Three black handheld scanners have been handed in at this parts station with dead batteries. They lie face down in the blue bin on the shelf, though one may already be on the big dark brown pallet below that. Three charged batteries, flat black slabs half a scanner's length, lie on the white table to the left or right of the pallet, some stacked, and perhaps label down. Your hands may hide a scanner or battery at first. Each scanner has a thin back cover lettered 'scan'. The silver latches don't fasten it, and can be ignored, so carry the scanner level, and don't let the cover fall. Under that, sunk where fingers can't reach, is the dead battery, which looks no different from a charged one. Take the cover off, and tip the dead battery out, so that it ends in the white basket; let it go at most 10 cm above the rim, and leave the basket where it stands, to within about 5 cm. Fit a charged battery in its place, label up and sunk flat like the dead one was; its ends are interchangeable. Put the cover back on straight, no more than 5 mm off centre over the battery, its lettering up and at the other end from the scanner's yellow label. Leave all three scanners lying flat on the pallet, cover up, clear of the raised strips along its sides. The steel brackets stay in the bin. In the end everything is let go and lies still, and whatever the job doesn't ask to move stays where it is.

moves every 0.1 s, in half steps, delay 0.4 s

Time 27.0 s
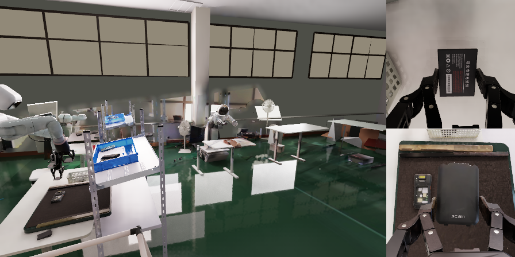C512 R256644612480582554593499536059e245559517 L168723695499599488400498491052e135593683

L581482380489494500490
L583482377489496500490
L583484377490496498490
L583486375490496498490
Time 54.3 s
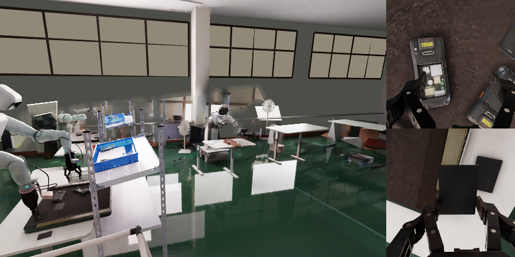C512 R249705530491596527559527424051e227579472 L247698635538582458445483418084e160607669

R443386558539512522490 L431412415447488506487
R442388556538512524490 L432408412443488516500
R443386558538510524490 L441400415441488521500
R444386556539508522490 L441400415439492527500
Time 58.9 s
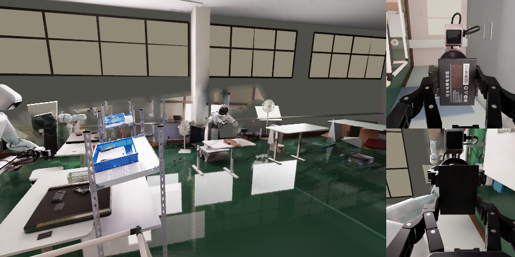C512 R208622571466517593506599484052e207576453 L216622571550484415495401515052e117620659

R514496456500510500500 L505506508504500499490
R508500473499506502500 L514530526517502500490
R502502490 L521552542528502499490
R497502497 L534576565541504498490
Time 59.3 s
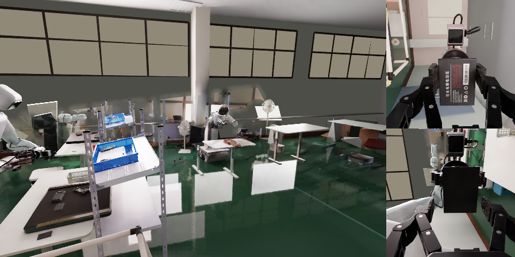C512 R209621569469517593506599484067e206575452 L215622571550485415495401515052e117620658

R496502499 L539594580551506499490
R496502499 L549600594556506497490
R497504497 L552598597557508495490
R499504497 L553598596559510496490
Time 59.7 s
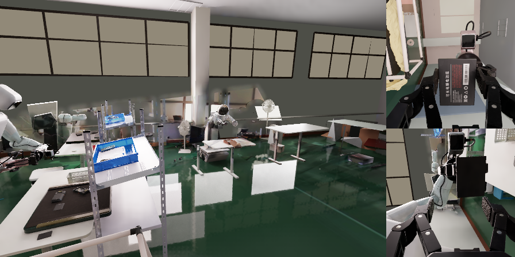C512 R212620564473517595506599484068e203572450 L218631576549497413496400501052e121617664

L557594597558512493490
L558590598556514492490
L558590593556514492490
L558588587556518492490
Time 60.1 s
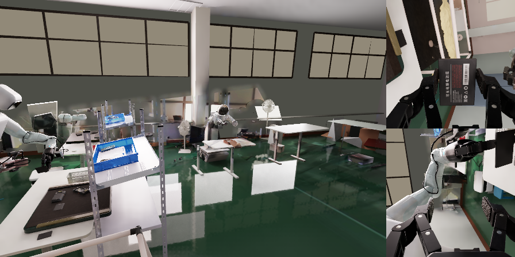C512 R211620564473517595505599484068e203572450 L225655593543532416495408462052e133609673

L558590587556520492490
L561590584554522492490
L560590581554524492490
L558588576551524495490
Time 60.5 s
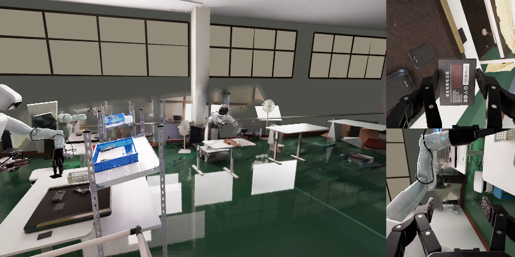C512 R211621563473517595505599484068e203572450 L232678613536564432487431429052e148603676

L555584571550526497490
L548570556542522496490
L543558539534520495490
L526530518518512498490
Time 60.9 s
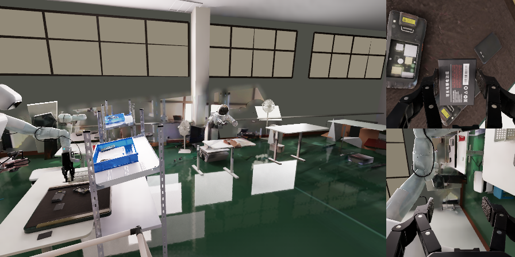C512 R211621563473517595505599484068e203572450 L241700633529586458472465410052e162601673

L513506498
L510496495
L504498499
L504498499
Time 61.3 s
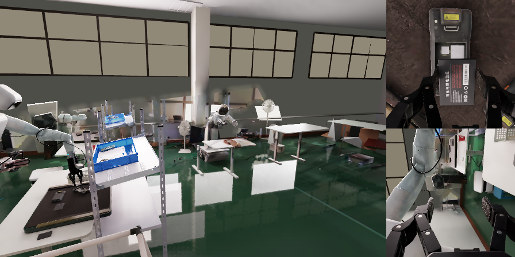C512 R211621563473517595505599484068e203572450 L248714645525595480459491409052e173602666

L504498499
L504498499
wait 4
L508504495
L518512492
L523518489499502502490
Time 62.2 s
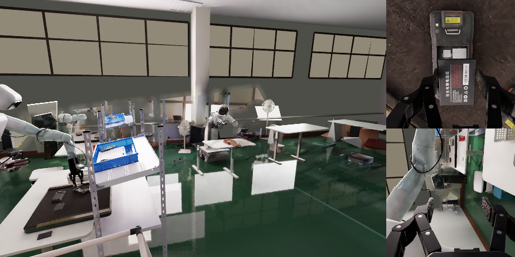C512 R211621563473517595505599484068e203572450 L249715645526595480458493410052e175602664

L524520485
L519520488
L512520490
L503516499
L499510502
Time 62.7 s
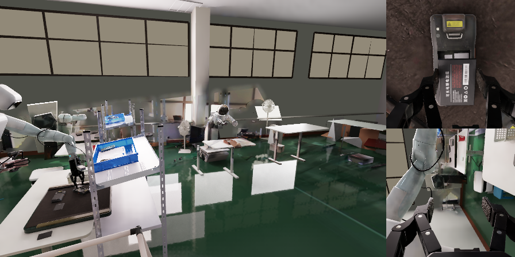C512 R211621563473517595505599484068e203572450 L252718645524595480457492410052e179602661

L496506505
L495504507503500499490
L496504505505500498490
L494506504507500498490
